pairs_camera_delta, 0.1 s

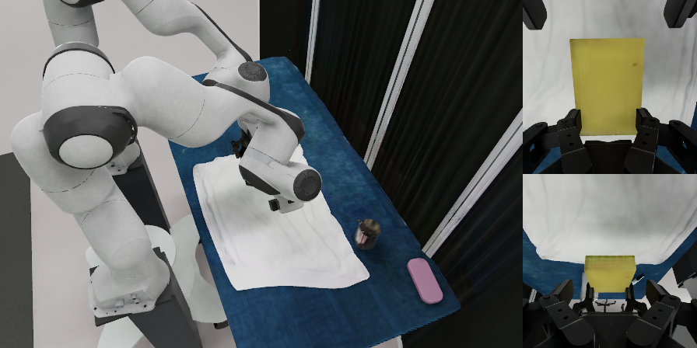R 13 -6 1119, -26 -9 96, -93 28 -22, 85. L -22 -53 1200, 0 61 79, -93 29 -22, 56. Camera 1055, 0 -61 -79

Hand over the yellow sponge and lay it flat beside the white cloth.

R: position x=+0 y=+0 z=+0 | L: position x=-1 y=-1 z=-2 rotation rx=-0.2 ry=+0.1 rz=+0.3 grip=-40
